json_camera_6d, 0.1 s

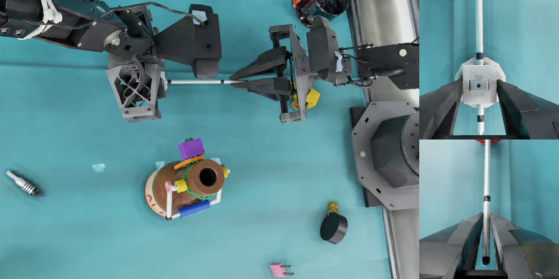R 44 -94 765, -98 12 14, -10 -99 13, 5. L -84 -89 708, 16 16 97, 9 98 -18, 28. Camera 696, 37 -21 -90
{"right": {"position": [0.044, -0.094, 0.765], "rotation": [-0.155, -0.117, -0.981, -0.103, -0.986, 0.134], "gripper": 0.005}, "left": {"position": [-0.084, -0.089, 0.708], "rotation": [0.983, -0.119, -0.138, 0.093, 0.980, -0.178], "gripper": 0.028}}

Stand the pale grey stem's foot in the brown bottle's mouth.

{"right": {"position": [0.042, -0.094, 0.764], "rotation": [-0.156, -0.119, -0.980, -0.103, -0.985, 0.136], "gripper": 0.000}, "left": {"position": [-0.084, -0.089, 0.708], "rotation": [0.983, -0.119, -0.138, 0.094, 0.980, -0.178], "gripper": 0.000}}
